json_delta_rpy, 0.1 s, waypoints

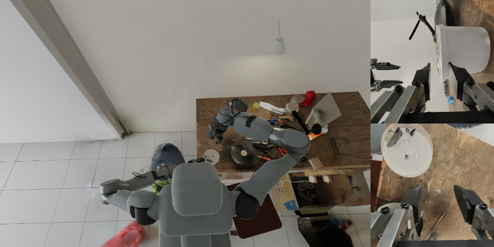R 427 -176 187, -1 7 -100, 95 32 1, 43. L 332 -91 82, 33 -95 -1, 0 0 -100, 24. Camera -81 25 1354, 49 0 -87, -4 -100 -2

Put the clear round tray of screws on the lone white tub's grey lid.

{"right": {"position": {"x": 0.0, "y": -0.3, "z": 0.2}, "rotation": {"roll": -0.1, "pitch": 0.0, "yaw": 0.0}, "grip": 0.42}, "left": {"position": {"x": -5.0, "y": 13.0, "z": -0.7}, "rotation": {"roll": 0.2, "pitch": 0.0, "yaw": -0.3}}}
